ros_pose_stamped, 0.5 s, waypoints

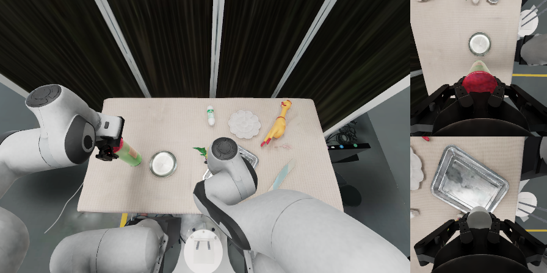R 270 -38 110, 2 0 -100, -100 0 -2, 47. L 318 348 246, 2 -1 -100, -100 -3 -1, 66. Camera 103 6 882, 40 2 -92, 5 -100 0
right_pose: {position: {x: 0.2699, y: -0.0380, z: 0.1096}, orientation: {x: -0.706, y: 0.708, z: -0.008, w: 0.006}}
right_gripper: {position: 0.0475}
left_pose: {position: {x: 0.3182, y: 0.3482, z: 0.2458}, orientation: {x: -0.719, y: 0.695, z: -0.009, w: 0.001}}
left_gripper: {position: 0.0659}

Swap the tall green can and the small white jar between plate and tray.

right_pose: {position: {x: 0.2647, y: 0.1153, z: 0.1140}, orientation: {x: -0.702, y: 0.712, z: 0.000, w: 0.000}}
right_gripper: {position: 0.0079}
left_pose: {position: {x: 0.3109, y: 0.4453, z: 0.2504}, orientation: {x: -0.708, y: 0.706, z: 0.002, w: -0.001}}
left_gripper: {position: 0.0259}
